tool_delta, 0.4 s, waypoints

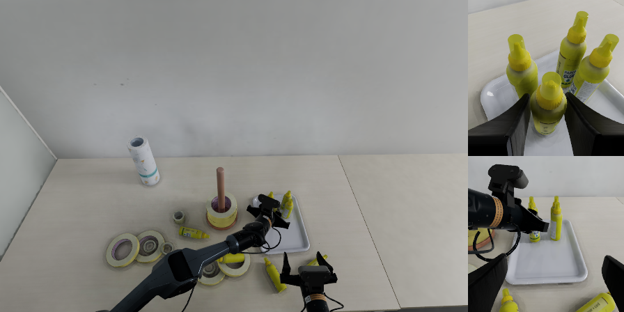R 231 801 283, -1 27 96, 100 0 1, 100. L 169 882 495, 39 57 72, 89 -2 -46, 35. Camera 963, 1 75 66, 100 -2 0

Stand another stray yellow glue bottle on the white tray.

L498499502500500500520
